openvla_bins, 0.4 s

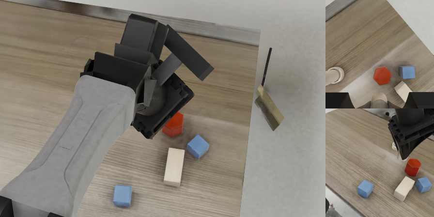R -22 25 804, 32 12 94, 66 69 -31, 26. Camera 827, 0 -40 -92

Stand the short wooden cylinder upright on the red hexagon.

143 122 132 129 128 128 67
